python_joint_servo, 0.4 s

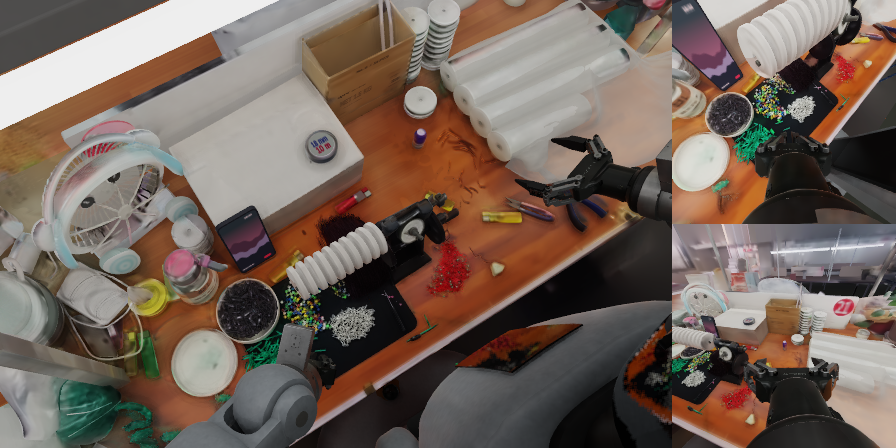R joints -120 73 71 135 21 -32 -38, 305 -332 194, 80 24 -56, 28 -96 -2, 102. L joints 36 -19 53 -132 -79 41 -32, 232 132 35, 19 -30 -93, -70 -71 8, 12. Camera 113 169 996, 31 -18 -93, -52 -86 0
right.servo_j([-2.094, 1.280, 1.240, 2.363, 0.365, -0.557, -0.662])
right.gripper.move(0.102)
left.servo_j([0.633, -0.338, 0.919, -2.309, -1.382, 0.720, -0.556])
left.gripper.move(0.012)

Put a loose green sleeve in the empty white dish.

left.servo_j([0.321, -0.278, 1.157, -2.136, -0.662, 0.581, 0.335])
left.gripper.move(0.011)
